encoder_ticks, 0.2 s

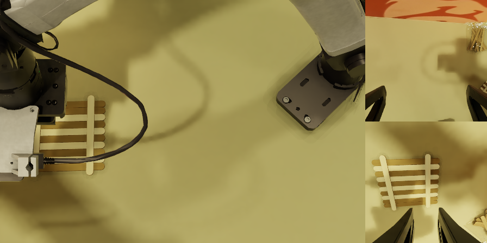R joints 60 117 98 -65 0 -79, 210 48 88, 5 8 -100, 66 74 9, 30. L joints 13 77 98 -83 6 10, 275 355 309, 48 0 -88, 1 -100 1, 98. Camera -88 74 737, 24 -22 -94, -69 -72 0
2727,3384,3159,1309,2050,1154,30,2193,2921,3157,1103,2115,2167,98

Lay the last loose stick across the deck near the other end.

done
